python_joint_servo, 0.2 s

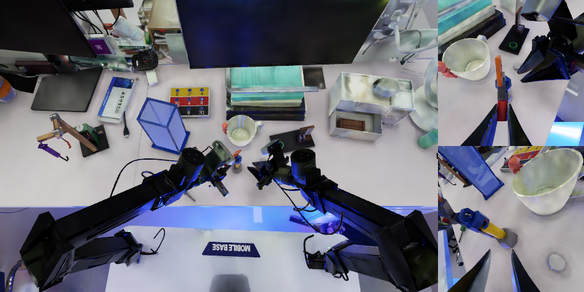R joints 27 84 27 23 -32 12, 270 -63 67, 37 79 -49, 65 -60 -47, 25. L joints -42 78 40 2 6 5, 257 24 113, 47 -64 -61, -79 -61 3, 13. Camera 7 5 866, 38 5 -92, 5 -100 -4
right.servo_j([0.474, 1.464, 0.479, 0.402, -0.560, 0.212])
right.gripper.move(0.025)
left.servo_j([-0.727, 1.367, 0.694, 0.028, 0.104, 0.093])
left.gripper.move(0.013)

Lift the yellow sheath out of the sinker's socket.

right.servo_j([0.466, 1.526, 0.394, 0.710, -0.636, -0.106])
right.gripper.move(0.026)
left.servo_j([-0.588, 1.415, 0.750, -0.051, 0.378, 0.364])
left.gripper.move(0.000)
